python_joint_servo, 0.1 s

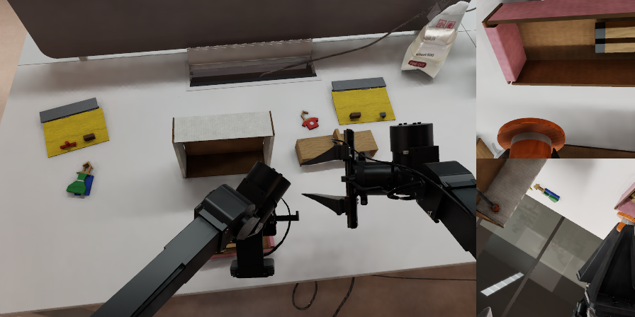R joints 2 105 82 -29 -60 97, 428 -141 186, 26 87 -41, -87 3 -49, 52. L joints -42 127 115 -56 -7 143, 390 -41 100, 32 -19 -93, 10 98 -16, 20. Camera 155 7 756, 50 -3 -87, -8 -100 0
right.servo_j([0.031, 1.833, 1.423, -0.512, -1.047, 1.694])
right.gripper.move(0.052)
left.servo_j([-0.730, 2.208, 2.000, -0.969, -0.120, 2.490])
left.gripper.move(0.020)

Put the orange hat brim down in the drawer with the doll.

right.servo_j([0.033, 1.834, 1.423, -0.520, -1.041, 1.693])
left.servo_j([-0.752, 2.220, 2.002, -1.001, -0.173, 2.483])
left.gripper.move(0.013)
